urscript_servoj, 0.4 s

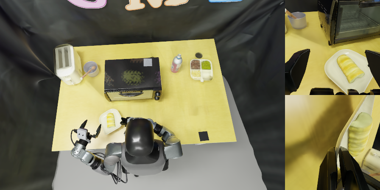R joints -39 -4 48 -4 -68 -22 58, 180 138 52, 11 70 -70, 10 70 71, 4. L joints 12 17 79 -41 -23 50 -82, 155 285 183, 91 -33 -25, -33 -94 5, 82. Camera -22 -5 1149, 34 0 -94, -2 -100 -1
servoj([-0.6796, -0.0638, 0.8307, -0.0680, -1.1942, -0.3906, 1.0175]) # right
rq_move(243) # right
servoj([0.2017, 0.3000, 1.3748, -0.7156, -0.4082, 0.8778, -1.4292]) # left
rq_move(0) # left

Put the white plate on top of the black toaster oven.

servoj([-0.6797, -0.0576, 0.8228, -0.0777, -1.1838, -0.3902, 1.0094]) # right
rq_move(255) # right
